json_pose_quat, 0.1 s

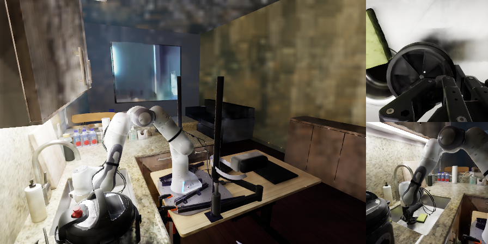R 580 57 42, 1 0 -100, 9 100 0, 8. Camera 448 1038 834, -40 -89 -24, -91 41 0
{"arm": {"position": [0.580, 0.057, 0.042], "rotation": [0.007, 0.045, 0.999, -0.002], "gripper": 0.008}}

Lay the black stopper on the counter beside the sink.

{"arm": {"position": [0.571, 0.059, 0.051], "rotation": [-0.002, 0.050, 0.999, 0.001], "gripper": 0.000}}
